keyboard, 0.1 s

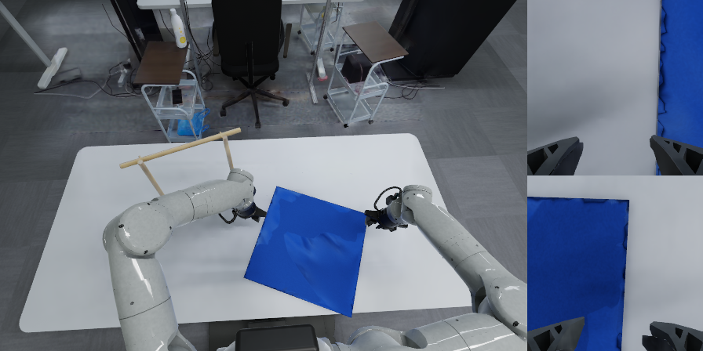R 411 956 297, -12 99 7, 94 13 -30, 38. L -53 957 327, 11 99 -4, 94 -12 -32, 39. Camera 1033, 0 88 47, 100 0 0

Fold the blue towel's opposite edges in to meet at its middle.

R> a1 f5 s1 k1 x1 L> d6 f2 w2 x1
